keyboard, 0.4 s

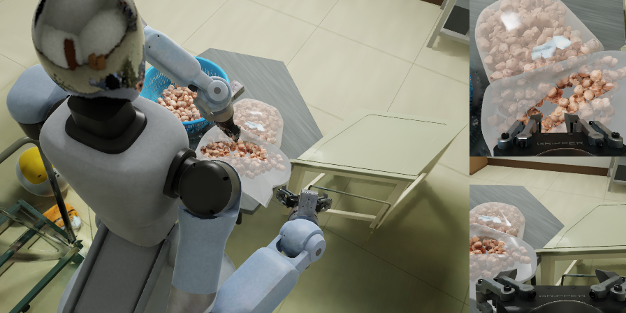R 214 1050 610, 18 59 79, 98 -1 -22, 103. L 8 1141 857, 18 96 20, 71 2 -70, 32. Camera 1263, 1 82 57, 100 -1 0

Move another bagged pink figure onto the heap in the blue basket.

L> d5 f32 s9 k1 q1 x1
